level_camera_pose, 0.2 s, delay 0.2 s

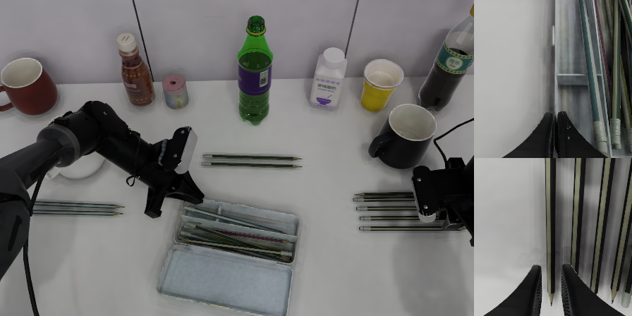R 342 679 317, 1 100 -2, 0 2 100, 13. L -81 684 367, 65 75 -15, -20 -2 -98, 2. Camera 713, -1 84 55, 100 1 0
R586670329501600498500502600013 L480671342565575485480498402002

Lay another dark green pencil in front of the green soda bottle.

R570662329500600498501502600012 L480671342565575485480498402000
